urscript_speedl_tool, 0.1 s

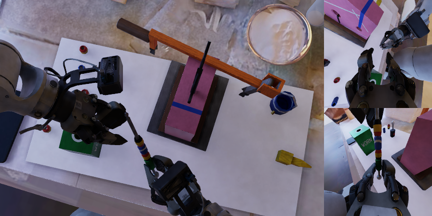R -24 791 38, -68 31 67, 73 19 65, 17. L -80 711 96, 74 61 -27, 9 -49 -87, 33. Camera 864, 0 98 20, 100 0 0

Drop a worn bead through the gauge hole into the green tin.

speedl(in_tool([0.000, 0.000, 0.000, 0.00, 0.00, 0.00]), a=5) # right
rq_move(255) # right
speedl(in_tool([0.038, 0.012, 0.076, -0.03, -0.04, 0.01]), a=5) # left
rq_move(184) # left
